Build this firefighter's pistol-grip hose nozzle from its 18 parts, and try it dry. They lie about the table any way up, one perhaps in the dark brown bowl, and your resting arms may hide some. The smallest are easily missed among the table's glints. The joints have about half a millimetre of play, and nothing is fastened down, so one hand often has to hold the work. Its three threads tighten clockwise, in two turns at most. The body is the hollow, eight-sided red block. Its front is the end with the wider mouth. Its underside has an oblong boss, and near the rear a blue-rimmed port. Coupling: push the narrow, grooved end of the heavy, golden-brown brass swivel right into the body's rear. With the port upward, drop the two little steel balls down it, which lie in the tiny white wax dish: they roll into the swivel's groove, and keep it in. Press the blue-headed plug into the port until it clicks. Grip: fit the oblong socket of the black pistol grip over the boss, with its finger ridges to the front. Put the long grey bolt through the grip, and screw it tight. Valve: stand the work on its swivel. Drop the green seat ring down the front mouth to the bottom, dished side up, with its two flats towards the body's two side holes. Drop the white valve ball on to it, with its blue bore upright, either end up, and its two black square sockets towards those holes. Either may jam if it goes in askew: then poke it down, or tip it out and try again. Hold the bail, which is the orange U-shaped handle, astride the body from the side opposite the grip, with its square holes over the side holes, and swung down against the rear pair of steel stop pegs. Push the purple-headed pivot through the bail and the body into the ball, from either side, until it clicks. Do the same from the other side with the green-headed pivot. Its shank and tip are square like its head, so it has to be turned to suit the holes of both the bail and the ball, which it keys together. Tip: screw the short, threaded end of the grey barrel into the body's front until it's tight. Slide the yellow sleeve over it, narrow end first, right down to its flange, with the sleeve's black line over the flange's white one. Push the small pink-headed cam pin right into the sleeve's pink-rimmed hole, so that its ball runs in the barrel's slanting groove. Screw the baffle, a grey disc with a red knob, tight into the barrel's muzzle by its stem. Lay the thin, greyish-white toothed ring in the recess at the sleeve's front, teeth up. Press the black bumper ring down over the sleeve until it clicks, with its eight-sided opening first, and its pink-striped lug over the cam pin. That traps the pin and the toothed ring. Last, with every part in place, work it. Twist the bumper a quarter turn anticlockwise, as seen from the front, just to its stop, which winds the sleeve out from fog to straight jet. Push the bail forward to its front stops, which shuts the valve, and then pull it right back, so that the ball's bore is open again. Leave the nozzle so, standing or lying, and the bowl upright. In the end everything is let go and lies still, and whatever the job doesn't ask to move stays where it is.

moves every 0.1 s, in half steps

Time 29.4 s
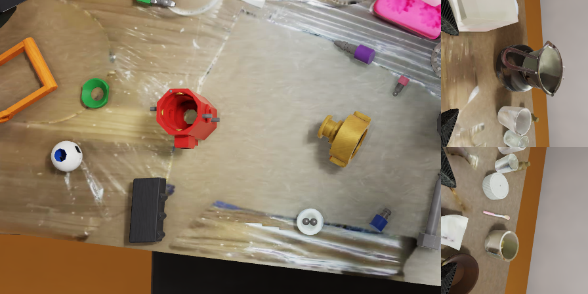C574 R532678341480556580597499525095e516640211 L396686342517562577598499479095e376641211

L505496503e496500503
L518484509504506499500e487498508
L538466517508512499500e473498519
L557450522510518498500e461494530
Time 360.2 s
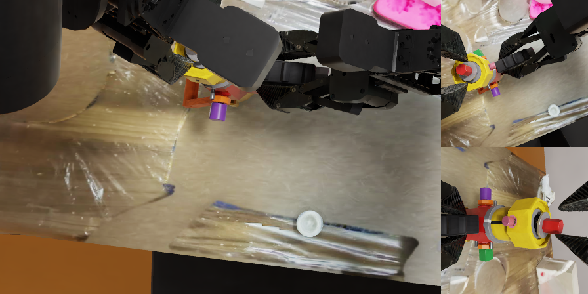C574 R456706295415551510513502599026e549602264 L448674297498600499446498416031e379579296

L504500499
hold
hold
Le509470504
Le520442509
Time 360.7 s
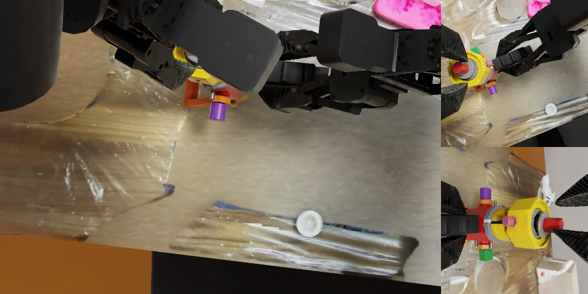C574 R456706295415551510513502599026e549602264 L448675295499600498447498415031e380576297

L502494510e528428509
L501494514e529428505
L498496513e533428500
L496496513e534428498
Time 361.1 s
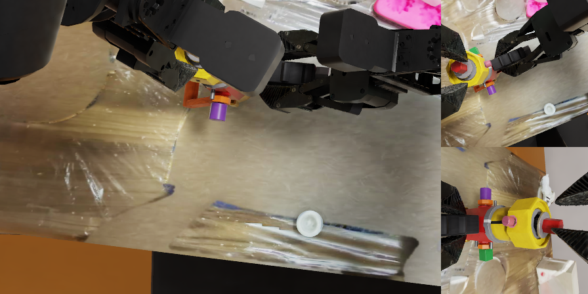C574 R456706295415551510513502599026e549602264 L448675295500600498447498415031e386563297

L496496513e537430493
L496496513e541432488
L496496513e542434486
L496496513e543438482
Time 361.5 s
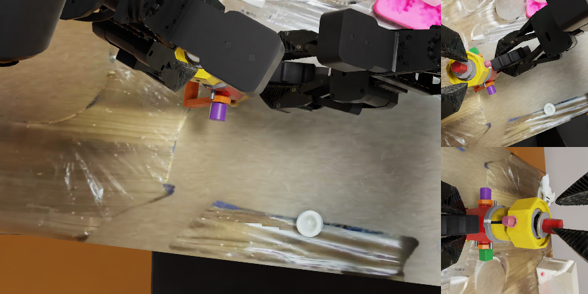C574 R456706295415551510513502599026e549602264 L449675295500600498447498415031e393551296

L496496513
L494496513
L499498506
hold
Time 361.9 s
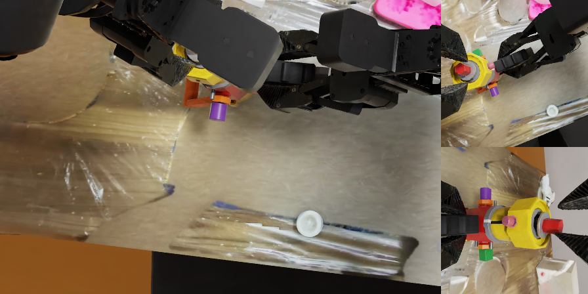C574 R456706295415551510513502599026e549602264 L448674297499600499447499415031e396547294

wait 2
L500500502500476500500
L500500502500452500500
L504500501500444500500
L506500501500444500500e472570515
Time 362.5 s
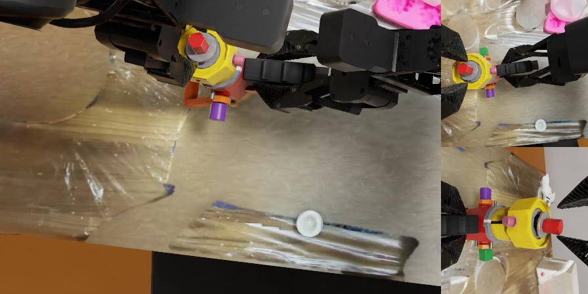C574 R456706295415551510513502599026e549602264 L447674297498600500476499403031e395552296

L504500501500444500500e468576516
L508504490497442496500
L505502495500442498500
L502502502500440500500
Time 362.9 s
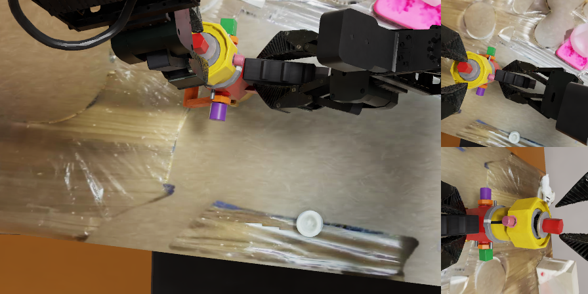C574 R456706295415551510513502599026e549602264 L448674296499600499512499401031e390561297

L499502506500436500500
L495504507500432502500e462526501
L493504505500412502500e445532500
L497506496500394500500
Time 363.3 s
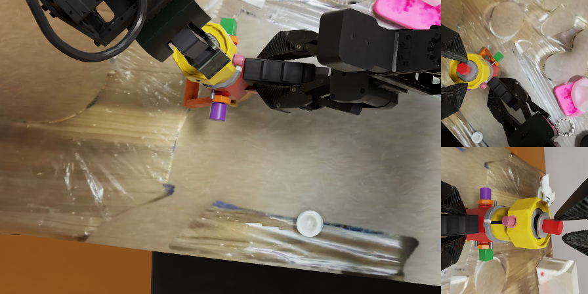C574 R456706295415551510513502599026e549602264 L449674298499600500569500428031e382566297

L491506496500388502500
L492504491498390500500
L496502489498390500500
L500502488500390500500e456578484
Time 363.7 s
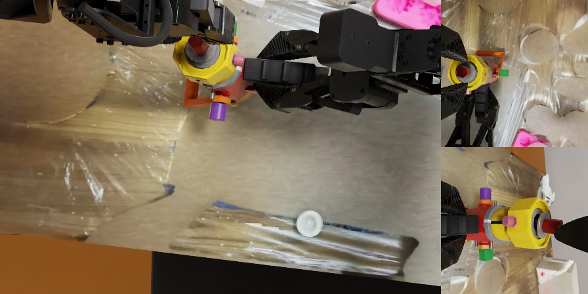C574 R456706295415551510513502599026e549602264 L448674299498600500600502491031e372571296

L501502486500388500500e474594480
L502504479497384496500
L503502481497400496500e513584483
L503500483498416498500e524578485
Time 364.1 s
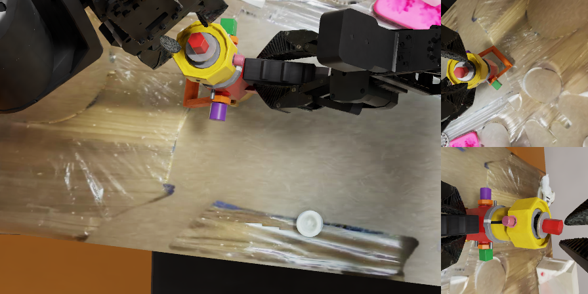C574 R456706295415551510513502599026e549602264 L447674299498600501575501566031e370587293

L509502480496458499500
L510502488498492498500
hold
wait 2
L502456500
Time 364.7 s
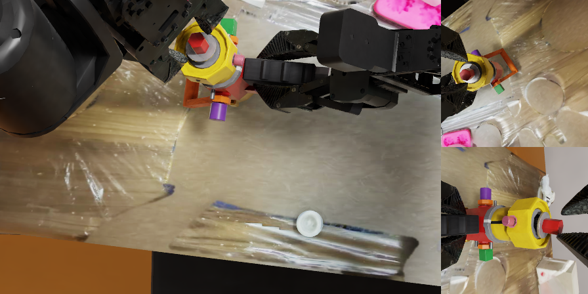C574 R456706295415551510513502599026e549602264 L448673296498600499568502574031e372591292

L500412502500504500500
L502392510502514498500
L500398510500522498500
L499450508500528498500
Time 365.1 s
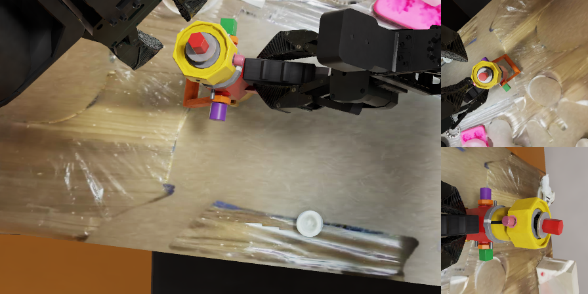C574 R456706295415551510513502599026e549602264 L448656296499600497576503565031e370582294

L502498510500532498500
L495532505498520500500
L494538503
L496536499
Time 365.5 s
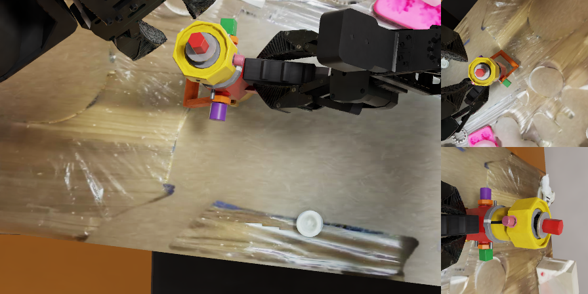C574 R456706295415551510513502599026e549602264 L448660298499600497583502556031e367582293

L497530496
L498524498498502500500
L500520498
L498518500
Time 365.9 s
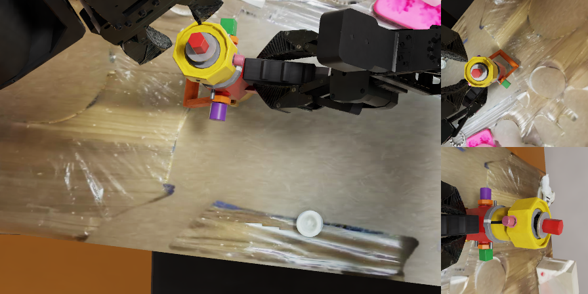C574 R456706295415551510513502599026e549602264 L448664298499600497583503555031e367585293

L498518498e499518496
L500516498500502500500e499518496
L499516496
L498508500
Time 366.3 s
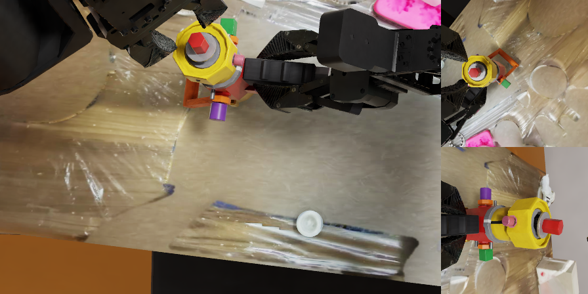C574 R456706295415551510513502599026e549602264 L448667297499600497584502554031e367587292

L496504501
hold
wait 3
L498518500492500501500
L500530500486498501500
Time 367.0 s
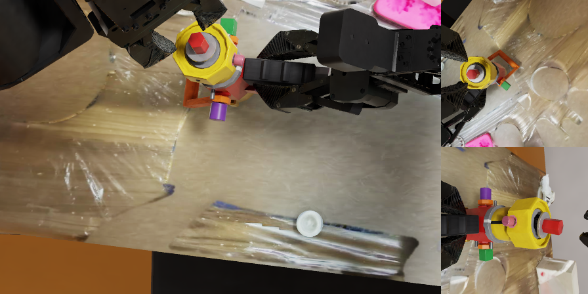C574 R456706295415551510513502599026e549602264 L448669297499600493584505554031e367588292

L500526502488496500500
L502520502492498499500
L504518499491500498500
L504516499491498498500e500528490
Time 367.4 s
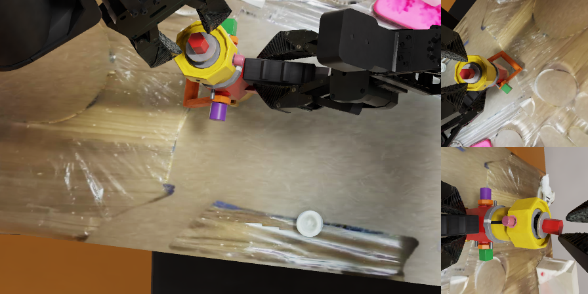C574 R456706295415551510513502599026e549602264 L448674298499599487583508554031e367591291

L502514502492498499500e500528490
L500516498492498499500
L502508498496498501468
L502502498498500500468
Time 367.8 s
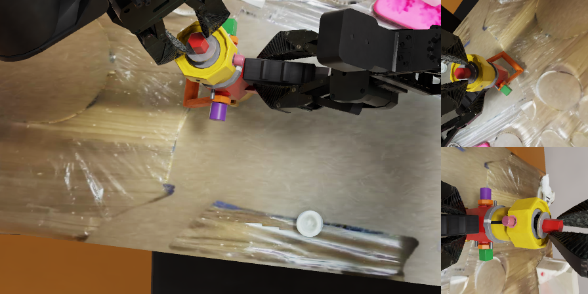C574 R456706295415551510513502599026e549602264 L448676298499599483583510555020e367594290

L504498499500500500477
L502498500500500500485
L502498500500500500485
L502498500500500500485
L501498496514500499490
L503498493531500500490
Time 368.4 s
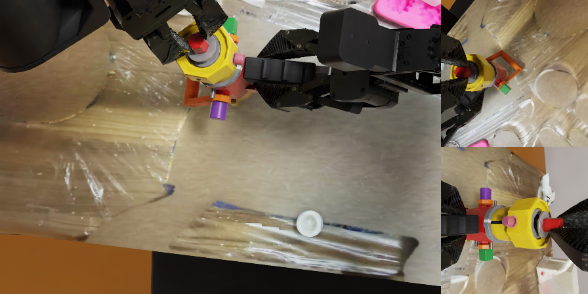C574 R457706295415551511514502599026e549602264 L448676298499599490582506556016e367593290

L501498492522550496490
L501498494506596497490
L498498500499616496490
L498500500497622496490e523434524
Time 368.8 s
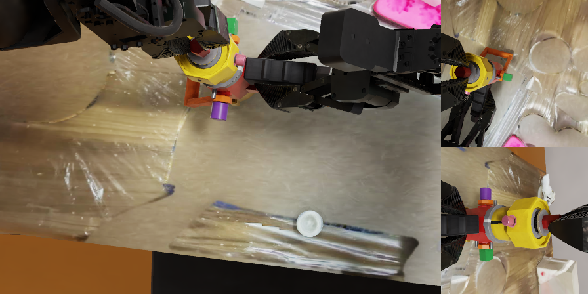C574 R457706295415551511513502599026e549602264 L448676297499600496600501503016e367587292

L498500500497628496490e546434528
L498498500499632496490e566440528
L498498500497630496490e576452525
L498498500498624498490e581468518
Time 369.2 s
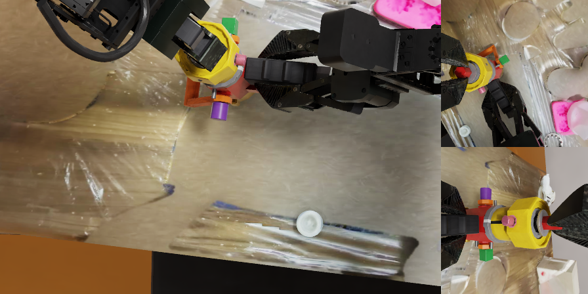C574 R457706295415551511513502599026e549602264 L448676297500600497571498430016e376578296

L498498500498594498490e563484511
L500498500498560500490
L502498500500544500490
L504498497500544498490
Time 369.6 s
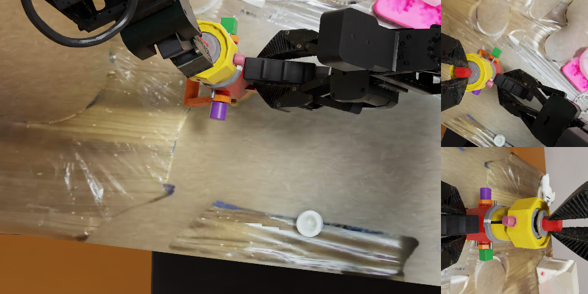C574 R456706295415551511513502599026e549602264 L447676297498600496532497405016e384577297

L504498497500528498490
L506498497500510498490
L506498497e507484503
L506498497e507482503
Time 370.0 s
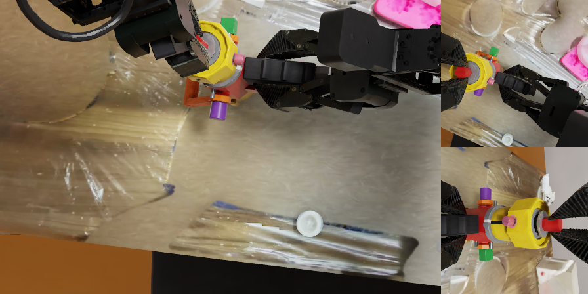C574 R456706295415551511513502599026e549602264 L447676297499600496524496403016e385577297

L504498497
L504498497
L504498497
L504498497
L504498497
L504500497
L504500497
L504500497
L504500497
L504500497
L504498497
L504498497
L504500497
L504500497
L504498497
L504500497500514500490
L504500497500528500490
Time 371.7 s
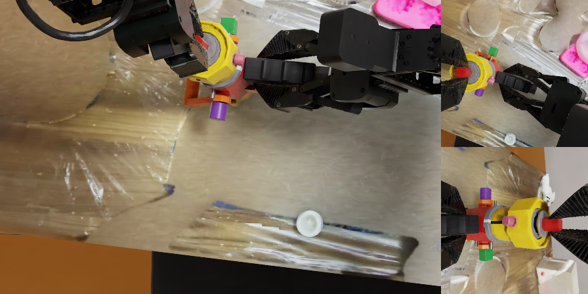C574 R456706295415551511513502599026e549602264 L447676297498600496518497402016e386576297

L504500497500520500490
L504498497500506498490e502488502
Le502486502
hold
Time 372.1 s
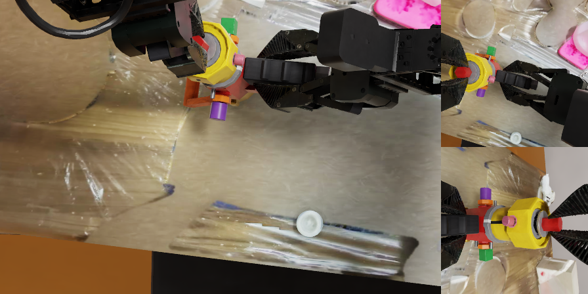C574 R456706295415551511513502599026e549602264 L447676297499600497512497401016e387575297

hold
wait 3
L502500498498514500490
L502500498498528498490
L502500498500520500490
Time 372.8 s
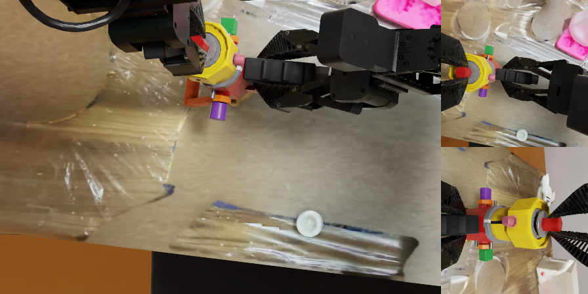C574 R456706295415551511513502599026e549602264 L447676297499600496501496400016e387574297

L502500498502506500490e504482501
Le504484501
hold
hold
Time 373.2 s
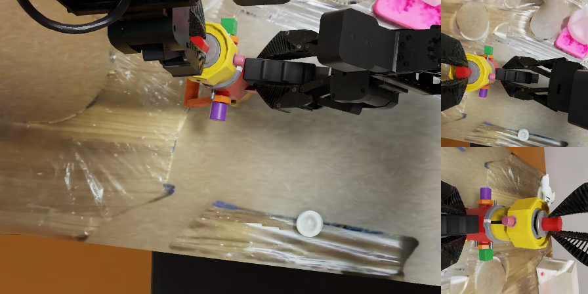C574 R456706295415551510513502599026e549602264 L447676297499600496500496400016e387572297

L502500498500518500490
L502500498500536498490
L502500498500544498490
L500500498500544498490e502456500
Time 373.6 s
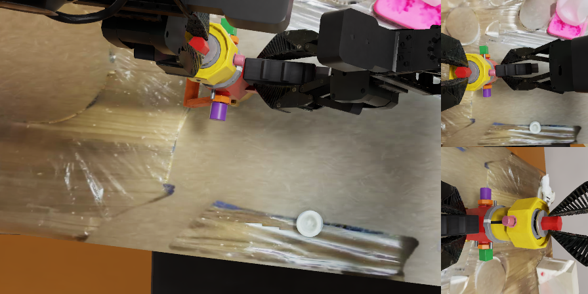C574 R456706295415551510513502599026e549602264 L448676297499600496476496403016e387568298

L500500500500548498490e502454500
L500500500500552498490
L500500500500500500490
L500500500500500500490
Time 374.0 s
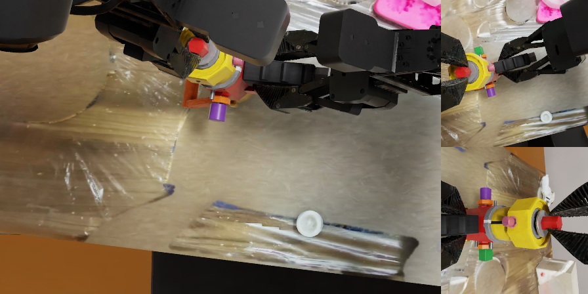C574 R456706295415551510513502599026e549602264 L448676297499600496459496409016e387563297

L502500502498510498490
L498500502500508498490
hold
hold
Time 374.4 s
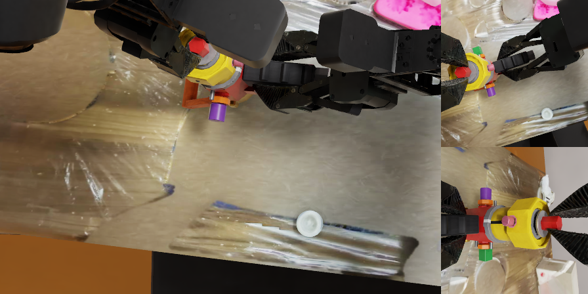C574 R456706295415551510513502599026e549602264 L448676297499600495455495411016e387562297

L500500502502500500516
L500500502502500500516
L498500502500500502514
L498502509502500502506
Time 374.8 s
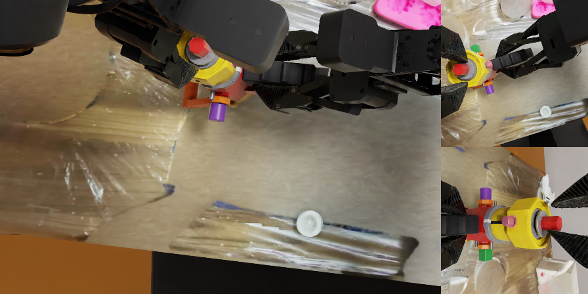C574 R456706295415551510513502599026e549602264 L448676295499600494455494411030e387562297

L498502511
L496502513
L496502511
L496502511
L496502511
L496502511
L496502511
L496500509
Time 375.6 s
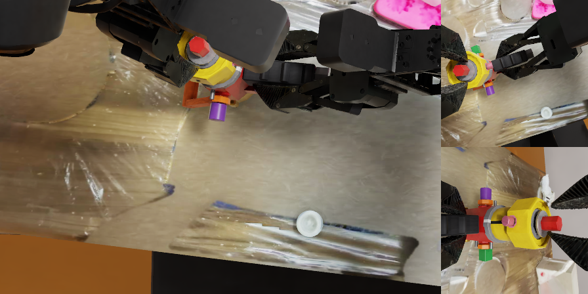C574 R456706295415551510513502599026e549602264 L448676296499600495454495411031e387562297

L497500507
L499500504
L499500504
L499500504
L499500504
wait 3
R500500500500500500516
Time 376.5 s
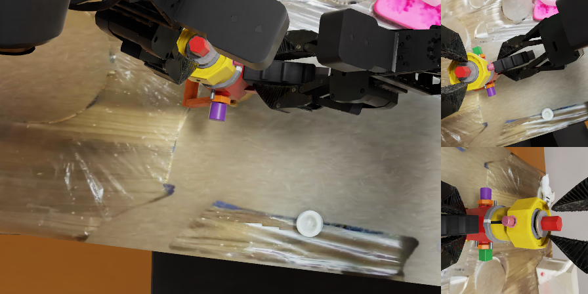C574 R456706295415551510513502599026e549602264 L448676297499600495455495411031e387562297

R500500500500500500516
R500500500500500500515
R499500496500500500507
R499502494
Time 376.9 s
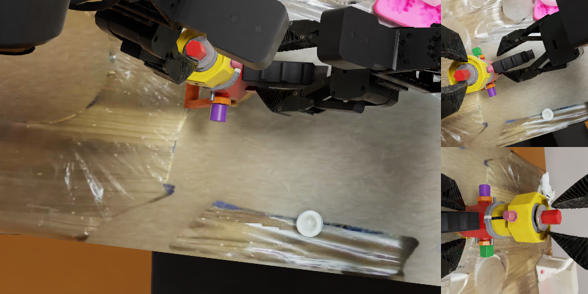C574 R457706296415551512514501599040e549602264 L448676297499600495455495411031e387562297

R499500492
R499500492
R499502492
R499502492
R499502492
R499502492
R499502492
R499502492
R497500492
R497500492
R497500492
R499500492
R499502492
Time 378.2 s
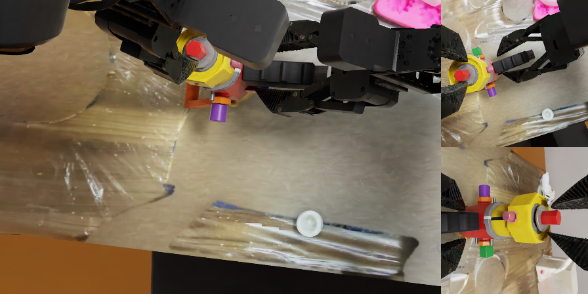C574 R457706296415551512514501599041e549602264 L448676297499600495455495411031e387562297

R499502494
R499502494
R499502496
R499502496
R499502496
R499502494
R499502494
R499500496
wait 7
R522488498 L500474500
